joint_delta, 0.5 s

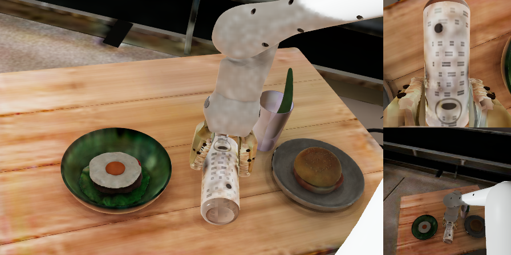R joints 0 47 39 95 -18 59 -120, 473 -42 48, -24 7 -97, 26 97 1, 70. Camera -110 220 704, 71 -24 -67, -20 -97 13

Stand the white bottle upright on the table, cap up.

R394412567603466296363470
